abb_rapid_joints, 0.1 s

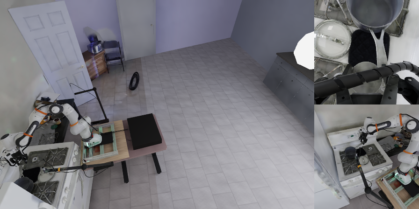R joints -44 29 73 -110 -15 126 -63, 564 280 196, 0 29 -96, 100 9 2, 61. Camera -526 1364 1767, -19 -69 -70, -96 26 0
MoveAbsJ [-44.1,28.6,73.5,-109.9,-14.6,126.4,-62.7], vmax, fine, tool0;
g_MoveTo 61.4;

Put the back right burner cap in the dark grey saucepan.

MoveAbsJ [-23.9,35.1,63.8,-96.0,-20.4,119.4,-57.4], vmax, fine, tool0;
g_MoveTo 41.2;
